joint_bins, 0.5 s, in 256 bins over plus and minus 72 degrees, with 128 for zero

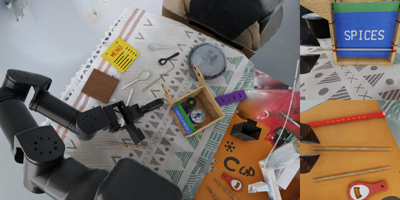R joints -60 -133 110 -158 -12 42 35, 84 -419 38, -1 0 -100, 91 -42 0, 23. L joints -49 67 -105 -146 -40 56 -9, 360 81 59, 74 -45 -50, -42 27 -87, 17. Camera 164 18 1035, 19 11 -98, 49 -87 0

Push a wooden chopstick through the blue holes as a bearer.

128 128 128 128 128 128 128 57 128 131 128 127 129 126 129 45
